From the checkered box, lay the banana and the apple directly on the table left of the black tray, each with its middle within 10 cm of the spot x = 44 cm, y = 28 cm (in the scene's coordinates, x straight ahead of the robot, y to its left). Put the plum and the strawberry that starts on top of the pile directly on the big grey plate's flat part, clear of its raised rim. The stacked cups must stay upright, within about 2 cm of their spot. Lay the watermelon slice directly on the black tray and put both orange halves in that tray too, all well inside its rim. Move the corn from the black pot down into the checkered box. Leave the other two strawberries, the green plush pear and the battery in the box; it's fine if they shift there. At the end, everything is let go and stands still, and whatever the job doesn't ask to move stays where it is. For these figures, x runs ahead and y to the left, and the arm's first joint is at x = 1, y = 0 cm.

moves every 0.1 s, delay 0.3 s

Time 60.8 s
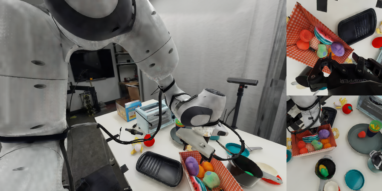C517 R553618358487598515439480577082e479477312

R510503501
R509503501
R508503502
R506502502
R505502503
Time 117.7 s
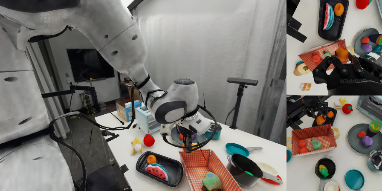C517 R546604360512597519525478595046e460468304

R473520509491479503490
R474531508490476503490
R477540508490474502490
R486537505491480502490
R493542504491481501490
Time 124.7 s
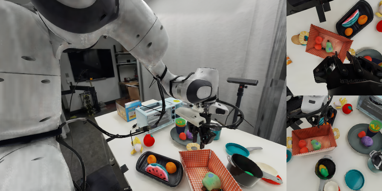C517 R561600358493600496466502594041e473475315

R548515494497500502500
R550516494497500502500
R556517493497501502500
R547516495
R549519494
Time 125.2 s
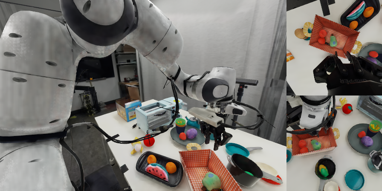C517 R576601355491599494467503594041e482481320

R550521494
R555522493
R546521494
R547523494498500502500
R548525494498500502500
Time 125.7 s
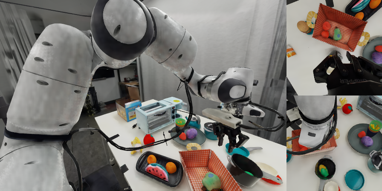C517 R589603352491599493467504594041e490489323

R550526494498500502500
R545525495
R537530496
R530532498499501502500
R524532499
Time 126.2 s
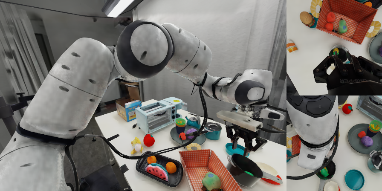C517 R604606348490599492467505594041e500500324

R521530499
R519528499
R516525498
R515523498499500502500
R513522498
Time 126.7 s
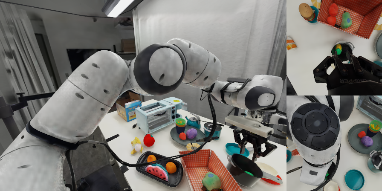C517 R611612347489599491468505595041e507509325

R514522498
R513522498
R511521498
R509519499
R507516499
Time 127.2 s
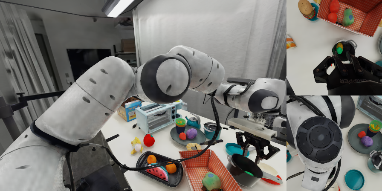C517 R613615346488599490468506594041e509514325

R506515500
R505514500
R505515499
R505514499
R505510499
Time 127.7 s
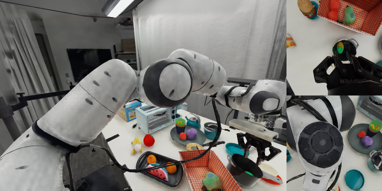C517 R614616346488599490467506594041e510516324

R504504501
R502499502
R500496502
R499496501
R498497500
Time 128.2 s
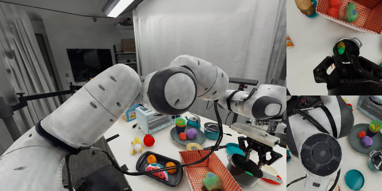C517 R615621346487599490467505594041e512520324

R498499499
R497499499
R497499499
R498499499
R498499499
R498499499
R496510499
R494522499
R493531499500500499500
R495536501
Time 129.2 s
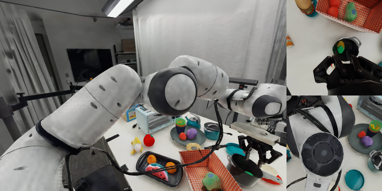C517 R616620346487599490467505594041e513521324

R498529502
R499527501
R501524501500499497500
R502522501500499497500
R503520501
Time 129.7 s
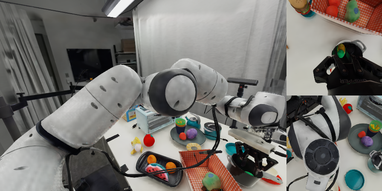C517 R612629345485598490468505595041e512521324

R503518501
R504515502
R504513502
R504512503
R504512503
